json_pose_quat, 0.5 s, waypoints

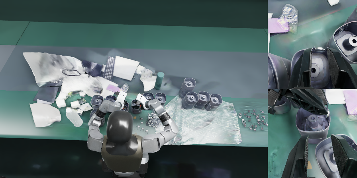R 302 -47 136, 23 81 -54, 95 -31 -8, 30. L 335 14 132, 65 -31 -69, -42 -91 1, 20. Camera -197 -50 1141, 53 0 -85, 3 -100 2
{"right": {"position": [0.302, -0.047, 0.136], "rotation": [0.308, -0.723, -0.498, -0.368], "gripper": 0.030}, "left": {"position": [0.335, 0.014, 0.132], "rotation": [0.091, 0.899, -0.195, 0.381], "gripper": 0.020}}

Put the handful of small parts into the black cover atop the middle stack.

{"right": {"position": [0.306, -0.044, 0.134], "rotation": [0.283, -0.721, -0.510, -0.374]}, "left": {"position": [0.334, 0.024, 0.127], "rotation": [0.050, 0.902, -0.180, 0.388], "gripper": 0.007}}
